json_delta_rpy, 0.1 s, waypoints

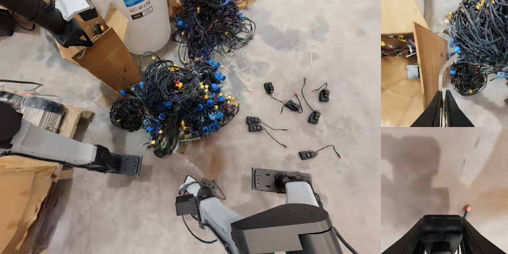R -81 -54 62, 2 -5 -100, 94 -33 4, 41. L 380 381 400, 33 -6 -94, -68 -71 -19, 7. Camera 49 -2 738, 23 7 -97, 10 -99 -4

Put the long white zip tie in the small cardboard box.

{"right": {"position": {"x": -15.3, "y": 16.3, "z": -15.0}, "rotation": {"roll": 2.2, "pitch": 1.1, "yaw": -2.2}, "grip": 0.00}, "left": {"position": {"x": 18.2, "y": 17.6, "z": 9.5}, "rotation": {"roll": -0.9, "pitch": -3.3, "yaw": -0.9}, "grip": 0.00}}
